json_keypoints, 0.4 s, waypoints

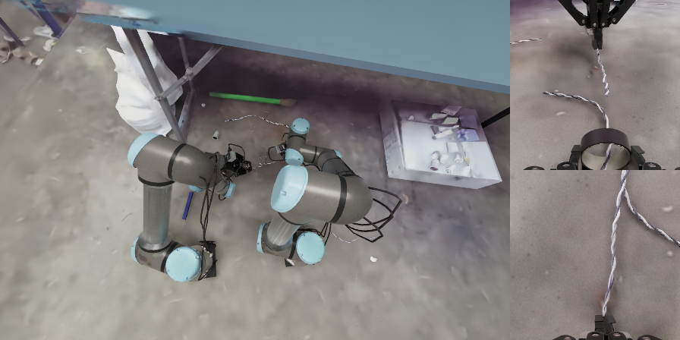R 471 -265 48, 0 0 -100, 97 26 0, 2. L 455 -51 23, 3 -82 -57, -100 -4 0, 44. Camera -12 22 1068, 39 -9 -92, -12 -99 5
{"right": {"points": [471.0, -265.0, 168.1, 460.5, -267.9, 48.1, 482.1, -262.1, 48.1]}, "left": {"points": [450.8, 47.4, 92.2, 422.9, -52.3, 23.5, 487.1, -49.4, 23.3]}}

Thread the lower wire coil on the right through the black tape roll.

{"right": {"points": [468.5, -237.8, 159.9, 459.0, -240.2, 39.8, 478.5, -235.4, 39.9]}, "left": {"points": [450.8, 47.4, 92.0, 442.6, -51.4, 23.3, 467.3, -50.3, 23.2]}}
